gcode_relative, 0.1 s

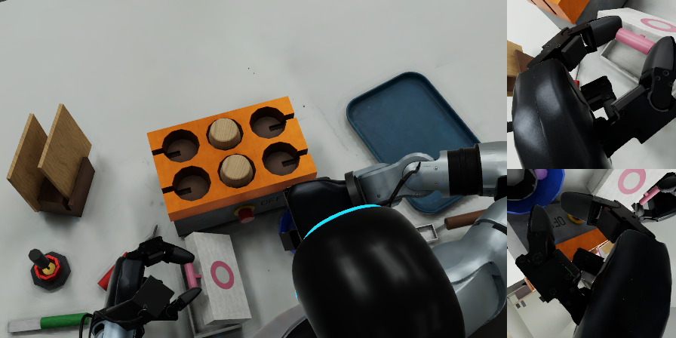R 197 -66 75, 39 0 -92, -18 98 -7, 18, tips 13 74 130, 13 95 130, -36 41 63. L 187 123 98, -12 -91 -40, -99 13 1, 35, tips 3 -66 131, 3 -106 131, -41 -45 60. Camera -69 135 950, 40 -17 -90, -39 -92 0

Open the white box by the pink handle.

T1 G91 G1 X0.0 Y0.0 Z0.0 A0.0 B0.0 C0.0 S23.6
T2 G91 G1 X-1.0 Y-9.1 Z3.0 A-2.4 B0.5 C0.0 S21.2
